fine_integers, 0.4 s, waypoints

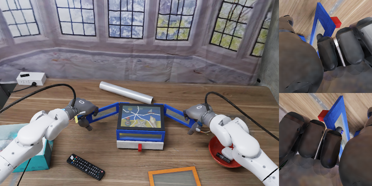R 602 -211 118, 19 -7 -98, -98 -5 -19, 54, tips -55 -129 238, -51 -196 238, -17 -140 136, 2 -141 135, 18 -144 125. L 617 216 119, 20 5 -98, 98 -11 19, 54, tips -66 133 229, -64 198 229, -28 144 137, -6 148 132, 11 152 128. Camera -40 31 918, 72 -2 -69, 0 -100 3
60172,-21085,11778,-21980,21100,-2834,5383,-5476,-12871,23780,-5060,-19560,23779,-1675,-14012,13558,222,-14059,13466,1807,-14427,12465,61665,21645,11884,22591,20262,2764,5424,-6579,13280,22948,-6438,19760,22921,-2759,14381,13668,-616,14766,13245,1136,15152,12778

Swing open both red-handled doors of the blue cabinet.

63520,-22939,12043,-21699,21547,-2857,5674,-5474,-12876,23780,-5035,-19495,23776,-1675,-14012,13558,222,-14060,13466,1807,-14427,12465,64954,23104,12116,22305,20736,2790,5658,-6546,13352,22943,-6434,19750,22921,-2757,14378,13674,-616,14766,13245,1134,15157,12772
